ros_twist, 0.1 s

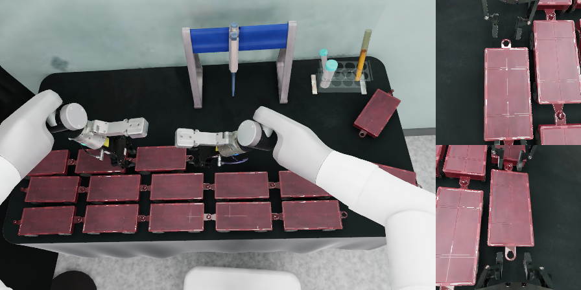R 464 144 62, 9 70 -71, 99 4 16, 31. L 453 332 62, 2 -31 -95, -100 -6 0, 30. Camera 142 2 886, 39 8 -92, 5 -100 -7

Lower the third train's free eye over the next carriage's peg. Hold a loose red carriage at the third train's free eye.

right_twist: {linear: {x: 0.012, y: -0.076, z: 0.028}, angular: {x: -0.04, y: 0.03, z: -0.23}}
right_gripper: {position: 0.032}
left_twist: {linear: {x: 0.005, y: -0.081, z: 0.025}, angular: {x: -0.01, y: 0.00, z: -0.06}}
left_gripper: {position: 0.031}
